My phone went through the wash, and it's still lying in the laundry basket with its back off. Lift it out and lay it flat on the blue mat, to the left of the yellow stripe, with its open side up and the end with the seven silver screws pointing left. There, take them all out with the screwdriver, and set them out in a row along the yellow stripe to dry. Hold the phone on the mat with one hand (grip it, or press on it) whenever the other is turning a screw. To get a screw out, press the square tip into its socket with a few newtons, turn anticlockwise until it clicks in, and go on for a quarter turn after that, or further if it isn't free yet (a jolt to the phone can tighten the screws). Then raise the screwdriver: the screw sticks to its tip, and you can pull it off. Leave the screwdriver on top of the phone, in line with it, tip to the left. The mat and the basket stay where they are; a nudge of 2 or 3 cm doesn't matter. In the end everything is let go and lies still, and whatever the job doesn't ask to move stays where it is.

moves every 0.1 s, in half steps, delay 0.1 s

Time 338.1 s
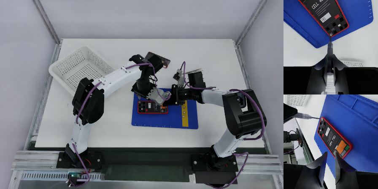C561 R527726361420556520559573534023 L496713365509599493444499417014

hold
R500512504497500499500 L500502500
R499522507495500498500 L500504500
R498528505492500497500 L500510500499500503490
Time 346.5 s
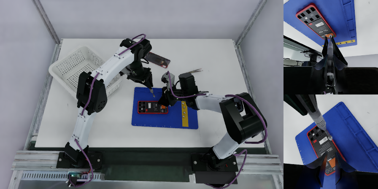C561 R520725366424555533555528579023 L508705372524596488543501590014

R470452534550486503500 L500508500
R466458531548486504500 L500508500
R470464525540488505500 L500508500
R475474518529490506500 L500508500
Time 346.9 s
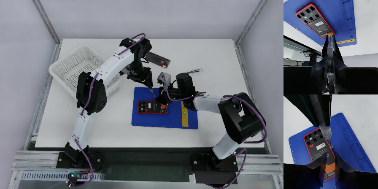C561 R516723369423551538550512586023 L508705372524596488543500590014

R478476510523490507500 L500508500
R475476507519490507500 L500508500
R473478504517488508500 L500508500
R478476504515490508500 L500508500
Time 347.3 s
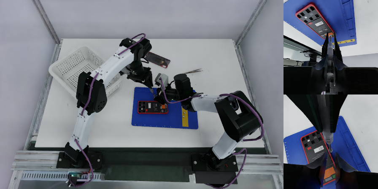C561 R514724370422549539547506588023 L508705372524596488543500590014

R483472506513492509500 L500506500
R486464507514494511500 L501508502
R487464506512496512500 L501508502
R487464506511496510500 L499506503
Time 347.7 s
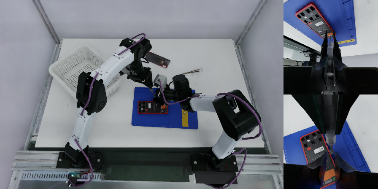C561 R513725370422549538546504589023 L508705372524596488543500590014

R488466503511496510500 L499506503
R490470502509496509500 L499506503
R491472500508496507500 L500506500
R493476499505496506500 L500506500
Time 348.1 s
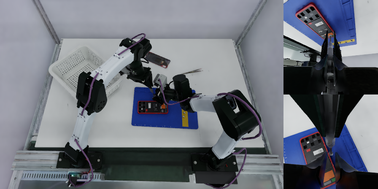C561 R513724371421547539546502589023 L508705372524596488543500590014

R495480498503496505500 L500506500
R496486497 L500504500
R499494498
hold
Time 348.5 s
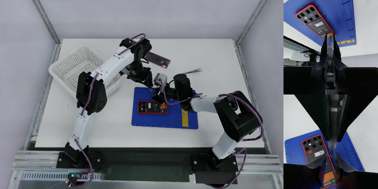C561 R512721371419544539544501590023 L508705372524596488543500590014

hold
R503504501
R503504501
R503502501
R503504501
R503502501
R503502501
R503502501
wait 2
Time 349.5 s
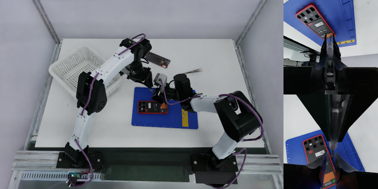C561 R511721371419544538543502590023 L508706372524596488543501590014

hold
hold
hold
hold
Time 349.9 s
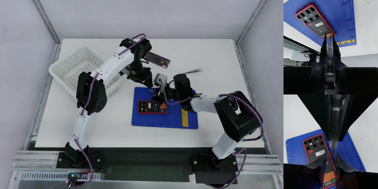C561 R512721370419544538543502590023 L508706372524596488543501590014

R499498503502500499484
R499498503502500499484
R499498503502500499489
hold
